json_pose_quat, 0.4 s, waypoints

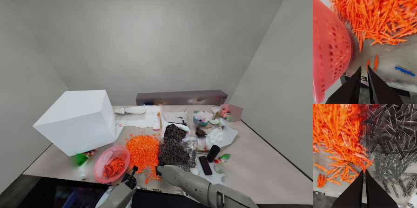R 472 34 39, 25 3 -97, 12 -99 0, 6. L 424 332 39, 45 38 -81, -27 -80 -53, 16. Base. Camera 151 61 1015, 83 1 -56, -1 -100 -2
{"right": {"position": [0.472, 0.034, 0.039], "rotation": [0.008, -0.991, -0.058, -0.125], "gripper": 0.006}, "left": {"position": [0.424, 0.332, 0.039], "rotation": [0.246, -0.931, 0.196, -0.188], "gripper": 0.016}, "base": [0.000, 0.000, 0.000]}

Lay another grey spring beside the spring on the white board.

{"right": {"position": [0.474, 0.031, 0.059], "rotation": [0.008, -0.990, -0.057, -0.127], "gripper": 0.000}, "left": {"position": [0.407, 0.321, 0.050], "rotation": [0.242, -0.931, 0.199, -0.185]}}
